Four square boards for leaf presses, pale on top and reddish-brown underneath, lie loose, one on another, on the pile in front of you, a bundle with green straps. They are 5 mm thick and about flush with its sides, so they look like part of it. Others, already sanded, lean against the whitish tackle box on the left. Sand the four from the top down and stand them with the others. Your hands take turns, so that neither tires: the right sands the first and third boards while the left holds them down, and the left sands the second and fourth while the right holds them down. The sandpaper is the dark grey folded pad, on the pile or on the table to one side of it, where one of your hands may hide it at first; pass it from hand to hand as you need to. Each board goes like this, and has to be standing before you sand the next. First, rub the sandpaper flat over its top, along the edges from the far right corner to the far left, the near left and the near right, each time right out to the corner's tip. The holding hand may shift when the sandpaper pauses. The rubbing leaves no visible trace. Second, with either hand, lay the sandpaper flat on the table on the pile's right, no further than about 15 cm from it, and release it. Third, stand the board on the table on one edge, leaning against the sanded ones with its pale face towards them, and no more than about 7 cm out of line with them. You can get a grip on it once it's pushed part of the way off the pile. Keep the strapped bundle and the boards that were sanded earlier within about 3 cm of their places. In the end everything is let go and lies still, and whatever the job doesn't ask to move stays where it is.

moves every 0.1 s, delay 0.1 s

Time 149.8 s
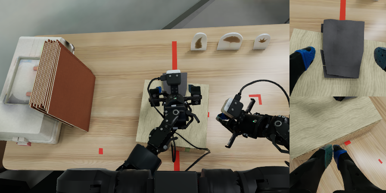C567 R534698312437567539553500585000e587636247 L505701342503567574600497500093e471665260

hold
L499513500500498500500
L499524500
L499523498
L499513500
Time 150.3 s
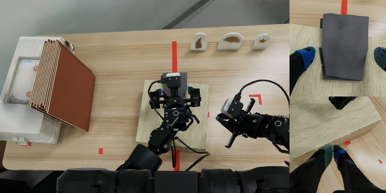C567 R534697312437567539553500585000e587636247 L504708342501567574600497501093e471664261

L501508501
Re503494505 L501508500
Re503494505 L501506499
L502505498
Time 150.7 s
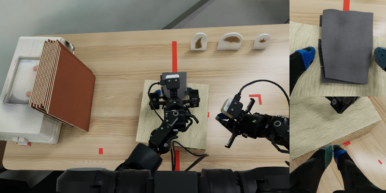C567 R534698312437567539553500585000e587635248 L504709344500565576600498502093e471664261

L502504497499500499460
L502504497498500499460
L502504496498500499467
L502504496498500499467
